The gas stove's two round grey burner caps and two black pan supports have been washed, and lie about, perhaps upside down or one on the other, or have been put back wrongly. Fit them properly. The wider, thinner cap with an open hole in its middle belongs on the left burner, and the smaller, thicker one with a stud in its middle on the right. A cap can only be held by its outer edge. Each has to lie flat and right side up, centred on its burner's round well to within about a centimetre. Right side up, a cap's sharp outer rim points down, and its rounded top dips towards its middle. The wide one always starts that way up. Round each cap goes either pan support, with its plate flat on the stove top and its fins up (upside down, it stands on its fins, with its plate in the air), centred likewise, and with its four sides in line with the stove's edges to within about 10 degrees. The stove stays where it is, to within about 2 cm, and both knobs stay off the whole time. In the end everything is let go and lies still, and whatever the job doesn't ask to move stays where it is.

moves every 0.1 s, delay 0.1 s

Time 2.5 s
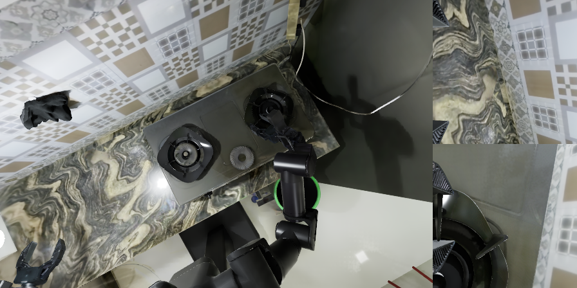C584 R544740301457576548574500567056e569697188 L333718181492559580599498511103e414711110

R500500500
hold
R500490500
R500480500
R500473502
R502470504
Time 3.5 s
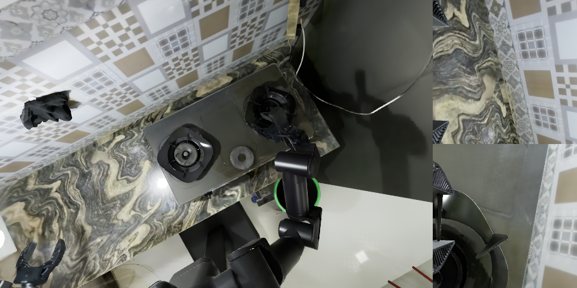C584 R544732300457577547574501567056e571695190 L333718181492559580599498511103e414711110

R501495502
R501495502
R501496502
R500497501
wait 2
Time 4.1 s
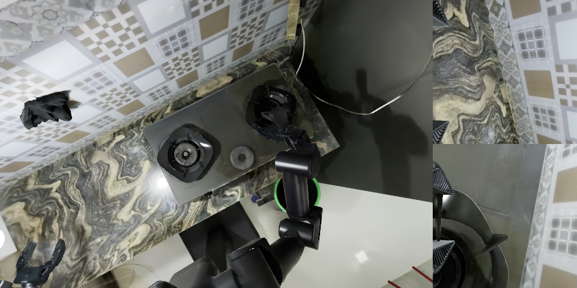C584 R544731301457576548574500567056e571695191 L333718181492559580599498511103e414711110

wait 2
R486499502500495500490e501499505
R450496504501481501490e501495518
R413495499502465502490e501490532
R399497487501456501490e501485540
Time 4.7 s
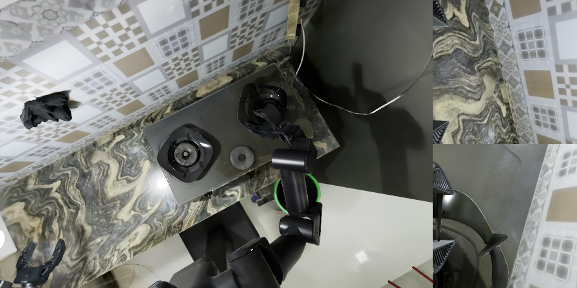C584 R531729301447575540560500580056e571693195 L333718181492559580599498511103e414711110

R412501475500456498490e501482540
R438504471499464497490e501482533
R467506478499477498490e501488520
R489505491499491499490e500495508
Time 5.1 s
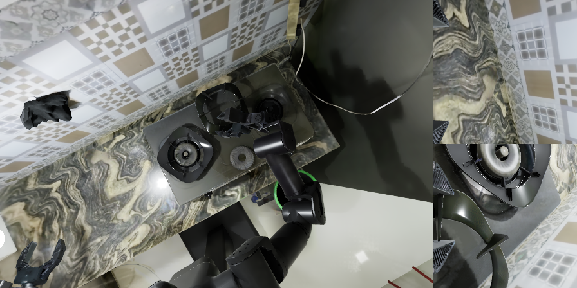C584 R499729292435576506508499600056e572687209 L333718181492559580599498511103e414711110

R498503498
hold
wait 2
R500509499
R500515499500500499490
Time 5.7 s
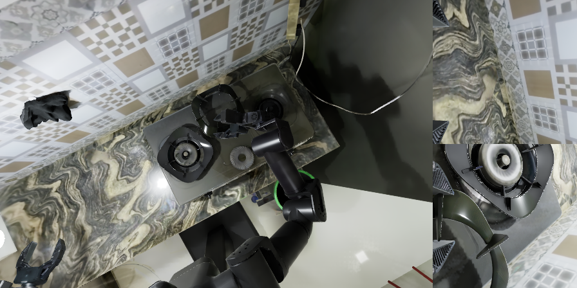C584 R498730291435576502504500600056e572686211 L333718181492559580599498511103e414711110

R500517498
R500513497
R500511498
R500510499
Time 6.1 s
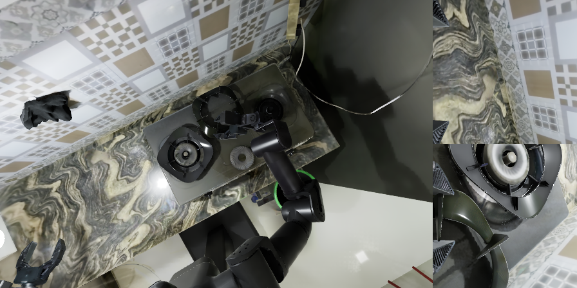C584 R498735290436577503504500600056e571687210 L333718181492559580599498511103e414711110

R500509499
R500508499500499500490
R500508498
R500505499
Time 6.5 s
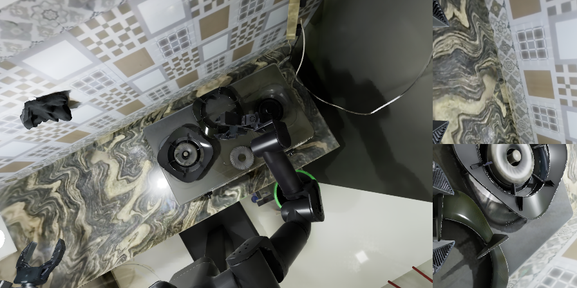C584 R498738290436577502503500600056e571688210 L333718181492559580599498511103e414711110

R499505499
R499506499
R499504499
R500502500
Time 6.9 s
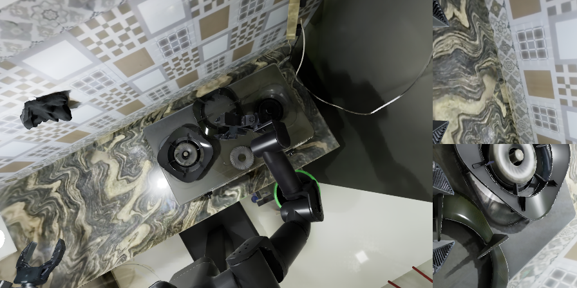C584 R498739290436577502503500600056e571688209 L333718181492559580599498511103e414711110

hold
hold
R499501500500500500525
R499501500500500500525
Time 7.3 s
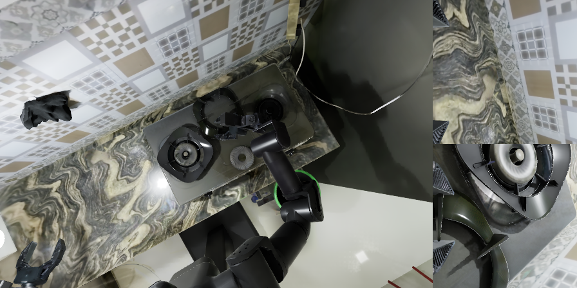C584 R498740290436577502503500600057e571688209 L333718181492559580599498511103e414711110

R500501499500500500522
R501502498499500500509
R501502498
R500502499
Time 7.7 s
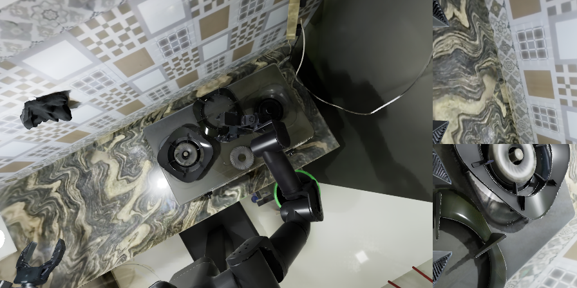C584 R498739291436577502503499600079e571688209 L333718181492559580599498511103e414711110

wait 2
R504495499
R508491499
R517480501
R524472500
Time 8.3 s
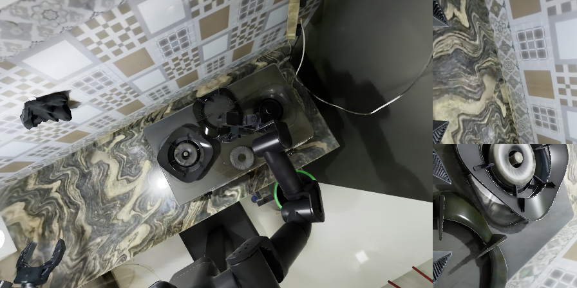C584 R500737290436577501502500600079e572687209 L333718181492559580599498511103e414711110

R522475502
R516483501
R508492500
R503498501
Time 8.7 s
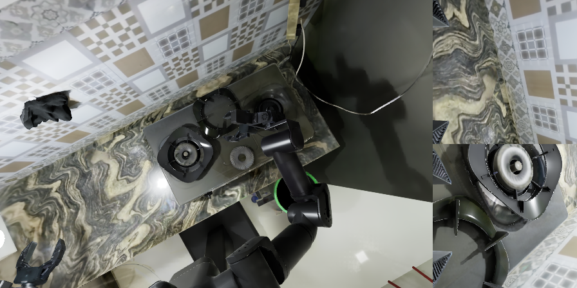C584 R507728290436577502503500600079e576684208 L333718181492559580599498511103e414711110

hold
hold
L500500503499501502500e499500500
L500500511497504506500e497500500
L501500524495508512500e494499500
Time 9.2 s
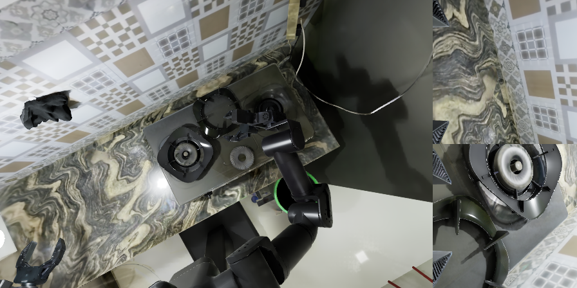C584 R507728290436577502503500600079e576684208 L333718182492560580600500510103e413711110

L503498537494513518500e491498501
L509497548493517522500e488498501
L516496558493521526500e486497501
L529494567494525530500e485496501
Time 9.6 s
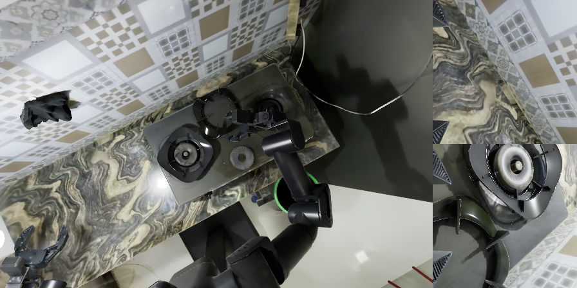C584 R507728290436577502503500600079e576684208 L335717198489564576595529490103e410710110

L544494572496529532500e485496500
L563497573498532531500e485496500
L580501568501535530500e485495499
L598506559503538527500e486495498
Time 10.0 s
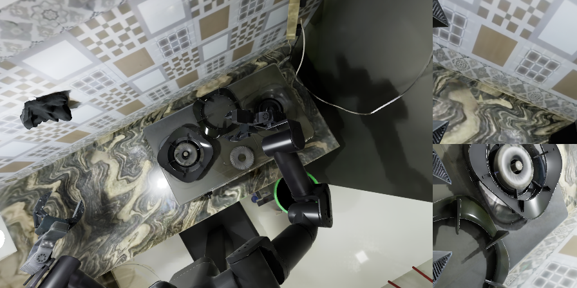C584 R507728290436577502503500600079e576684208 L355715227491562578560566454103e404708110

L611513544504539524500e487495498
L618519526505539520500e488495497
L619524507505538515500e489495496
L612526491504535512500e490495496
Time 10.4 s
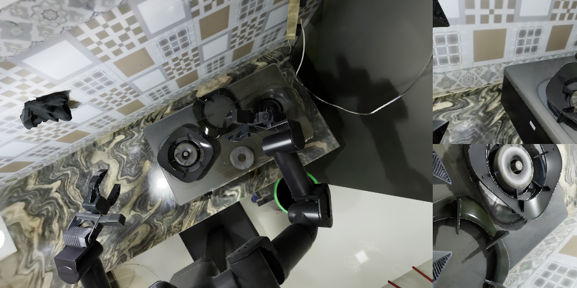C584 R507728290436577502503500600079e576684208 L400720243516556581504582443103e399707109

L599526479503531509500e491495496
L581522473502526505500e493496497
L559518475501520503500e494497498
L533511484500511502500e496498499
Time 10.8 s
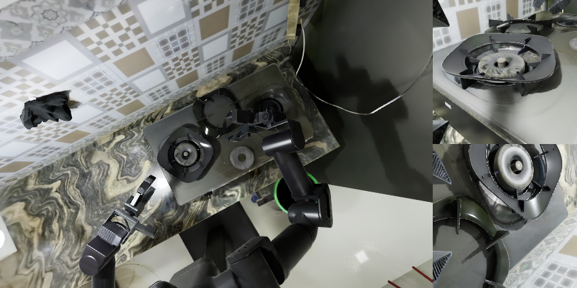C584 R507728290436577502503500600079e576684208 L438729235543555571473583452103e396705108

L512505494500504501500e498499500
L502500499
hold
hold
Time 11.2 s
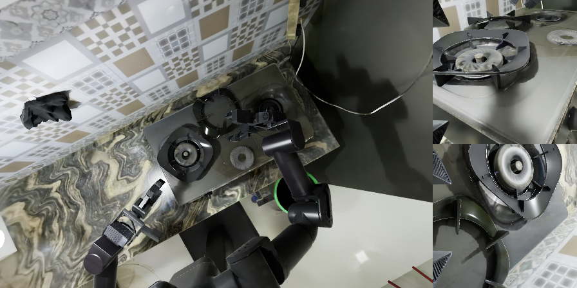C584 R507728290436577502503500600079e576684208 L444731232547556569469583454103e396705108

hold
L503503504500500500460
L506506508500500500460
L509507511500501500460
L509506511500501500460
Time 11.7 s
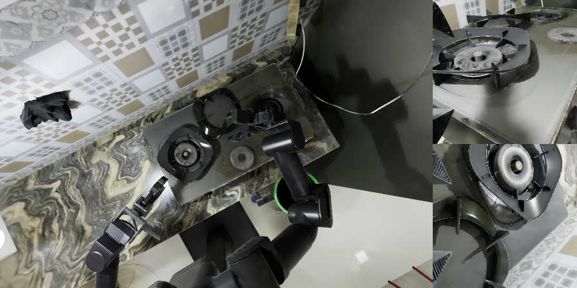C584 R507728290436577502503500600079e576684208 L445733234547556568468583454075e396705109

L506503509500500500463
L507504509500500499473
L507506510500500499486
L508507511500500500495
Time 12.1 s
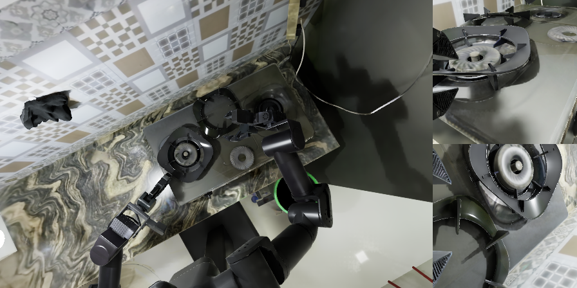C584 R507728290436577502503500600079e576684208 L448735238547556568468583454033e398707113

L507505509
L507504509
L506506510
L507506510
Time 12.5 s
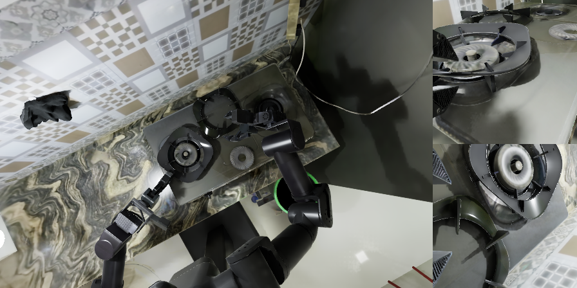C584 R507728290436577502503500600079e576684208 L450738241547557568468582454030e400708117

L505504507
L505503506
L505504507
L504502505
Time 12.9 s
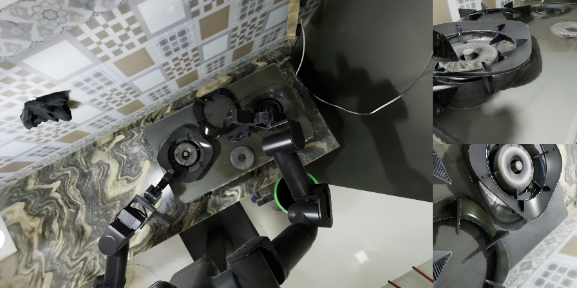C584 R507728290436577502503500600079e576684208 L452740244547557568468582454030e401709119

L501500502501500500470
L500499501501500500470
L500500500500500500479
L500500500500500499494
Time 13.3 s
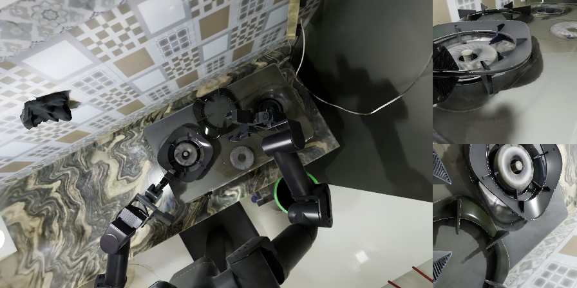C584 R507728290436577502503500600079e576684208 L453740245547556568468583454007e402709120

L500500500500500499494
L500500500500500500494
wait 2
L500494500
L500488500501500499494
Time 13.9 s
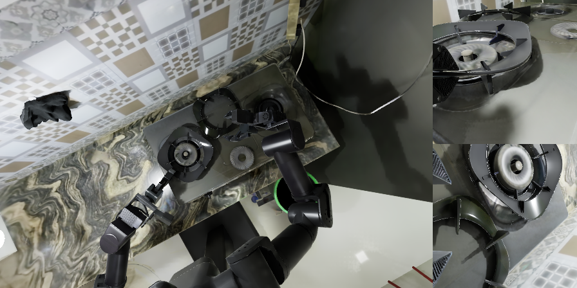C584 R507728290436577502503500600079e576684208 L453740245547556568468583454007e402709120

L500484501503500498494
L500482501503499498494
L501481501503500498494
L502480502503500498494
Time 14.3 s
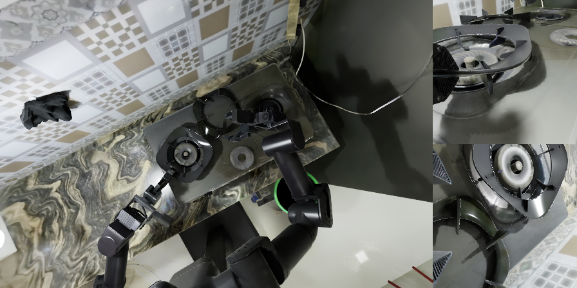C584 R507728290436577502503500600079e576684208 L453735244548554569469584456007e402709119

L500487502
L501492502
L501495502
L501495502
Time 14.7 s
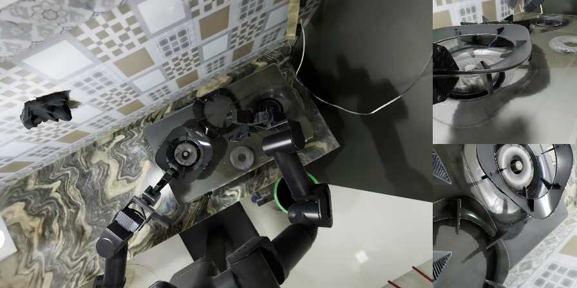C584 R507728290436577502503500600079e576684208 L453733244548553570469585456007e401709119

L501495502
L501495502
L501496501
L501497501
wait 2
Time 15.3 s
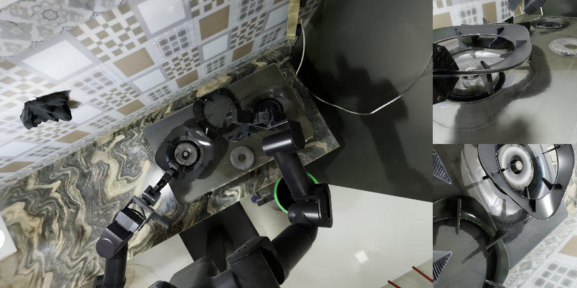C584 R507728290436577502503500600079e576684208 L453732245548552570470585457007e401709119

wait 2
L497500500501500499494e499500498
L488499498503500498494e497498493
L476500493506501496494e494497486
L464500488508501495494e491494479
L455498480509500494494e490492474
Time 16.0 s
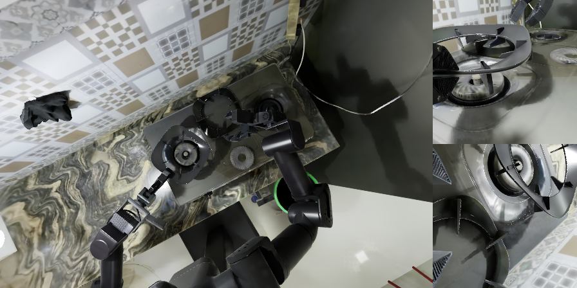C584 R507728290436577502503500600079e576684208 L448729243552543573474590465007e400708115

L451493472511501492494e489490470
L451489464511501491494e489488470
L451485459510501491494e489487470
L456481457509502492494e489486473
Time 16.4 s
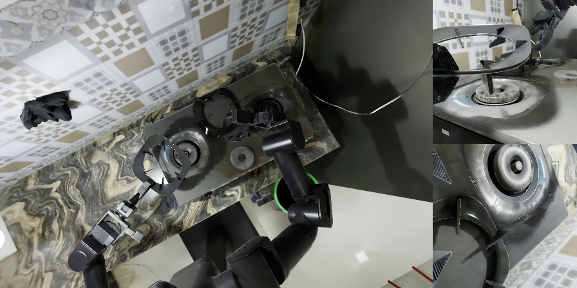C584 R507728290436577502503500600079e576684208 L430722232559522578486598483007e396704105

L463480460508502493494e490487478
L472483468506501494494e493489483
L482490479503501496494e496493489
L492498491e498497495
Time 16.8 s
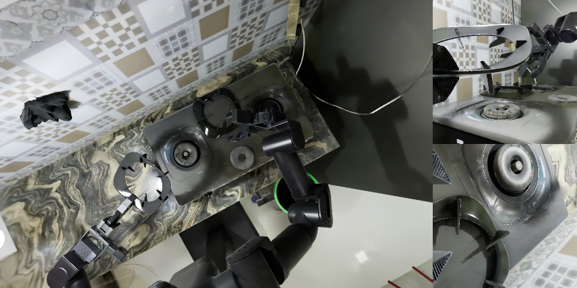C584 R507728290436577502503500600079e576684208 L417714218562506578496600495007e393700097

L497501498
hold
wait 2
R494499497502499501500e502500497
R478498488507497504500e505501488
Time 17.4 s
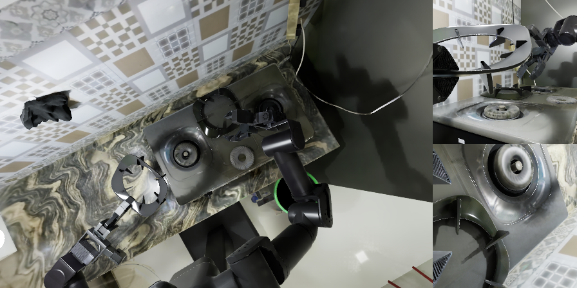C584 R507728290436577502503499600079e576684207 L416714216563506578496600495007e392699096

R461494476511494508500e509501479
R453490466511493512500e511500474
R457487465509495512500e510499475
R472490473505497509500e507499482
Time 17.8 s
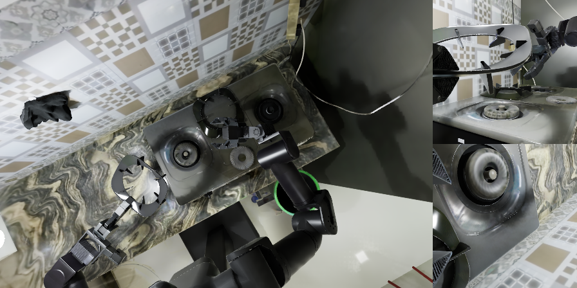C584 R491724281426566509497484599079e579684201 L416714216563506578496600495007e392699096

R488495487502498504500e503499492
R498499497
hold
hold
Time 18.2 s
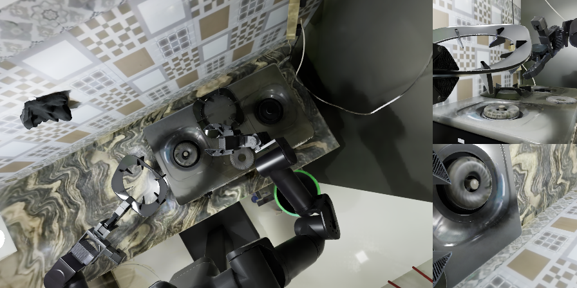C584 R486722276422562509496481598079e580684196 L416714216563506578496600495007e392699096

hold
R495504497499502502500e498504494
R484517487497507507500e493515479
R470532474494513513500e486525460
R461537463491517516500e479528447
R461531461490519516500e475525443
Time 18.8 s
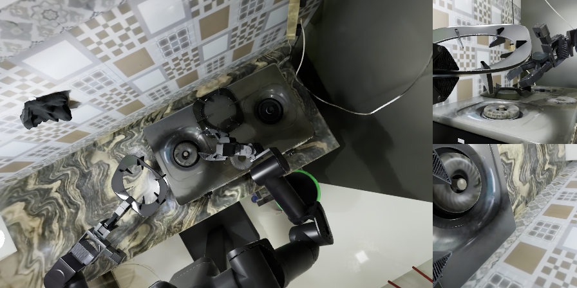C584 R478730271417552519513485598079e577690187 L416714216563506578496600495007e392699096

R468521467491517514500e476518449
R479512477493511509500e484509467
R491505489497504504500e493503486
R497501496
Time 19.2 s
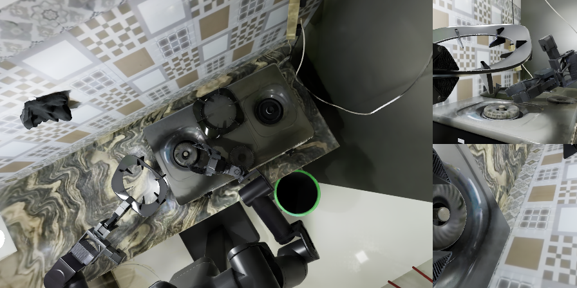C584 R467737261414541532534499594079e569696170 L416714216563506578496600495007e392699096

hold
hold
hold
R497506500499500500523
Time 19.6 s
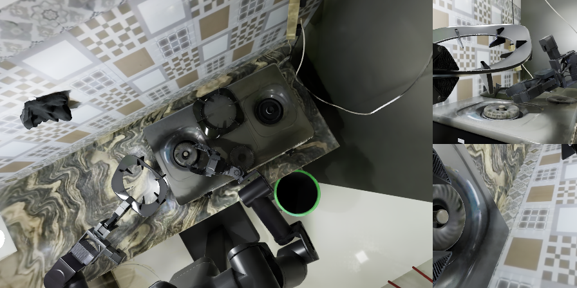C584 R467737261414540532534499594079e569697169 L416714216563506578496600495007e392699096

R494510501499500500523
R489515504500500500518
R485519507501500500508
R483514507
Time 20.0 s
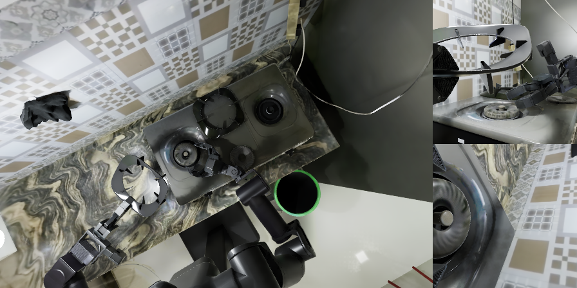C584 R464743261414541531534500594102e567698171 L416714216563506578496600495007e392699096

R484506506
R488500505
R492500504
R496500503
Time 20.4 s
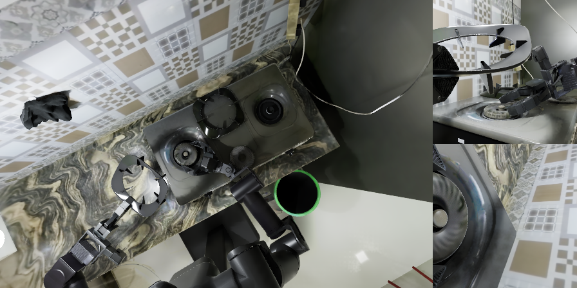C584 R459746263414541531534499594103e563701173 L416714216563506578496600495007e392699096

R498500502
R499500501500500500484
R499499501500500500484
R500499501500501500485
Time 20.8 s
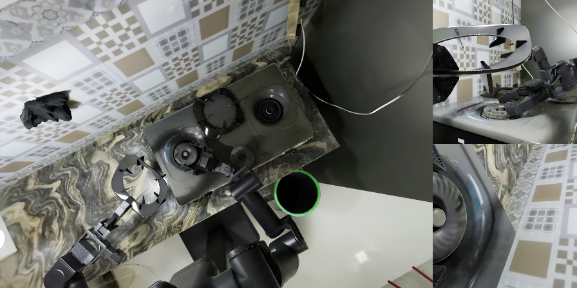C584 R458746264414540531534500594103e562701174 L416714216563506578496600495007e392699096

R500500501500501500485
R499499500500500500485
R500499500
hold
R500492500
R500485500
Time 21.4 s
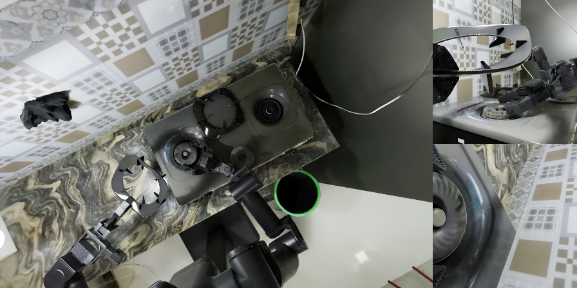C584 R458746264414541532535500594103e562701174 L416714216563506578496600495007e392699096

R500479501
R500478501
R500486501
R500493501
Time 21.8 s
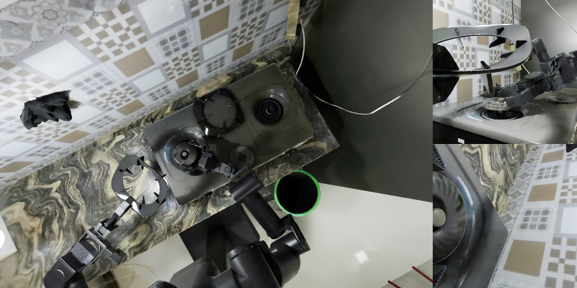C584 R458740263414541531535500594103e564701174 L416714216563506578496600495007e392699096

R501497501
R500497501
R500497501
R500497501
R500498501
hold
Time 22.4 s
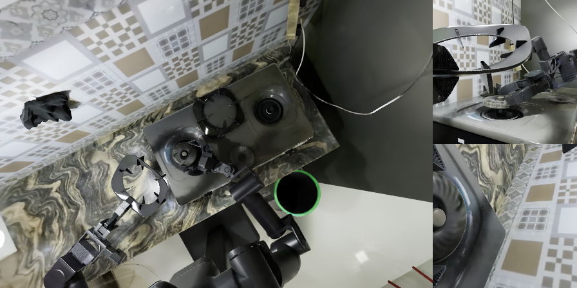C584 R458739263414541532535500594103e564701174 L416714216563506578496600495007e392699096

hold
R504496503501499501490e503498501
R513486508505497502490e511494504
R525475515509495503490e520487508
R534464518512493504490e526481512
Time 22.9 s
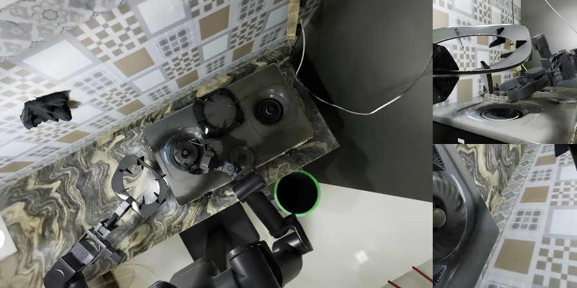C584 R461734265412537530531496595103e567699175 L416714216563506578496600495007e392699096

R539455519515492504490e529477514
R539450517517491503490e528475515
R535452512517491502490e524476515
R528459508514492501490e519480512
